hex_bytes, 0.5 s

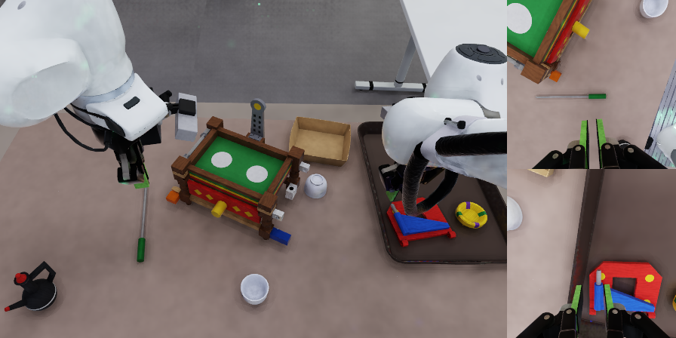R 304 663 472, -5 100 0, 98 5 22, 29. L -192 520 399, 1 100 0, 17 0 -99, 13. Camera 743, 0 78 63, 100 0 0

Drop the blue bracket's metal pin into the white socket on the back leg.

7CC86988B7EA7EB86AABB800800800800800800D77
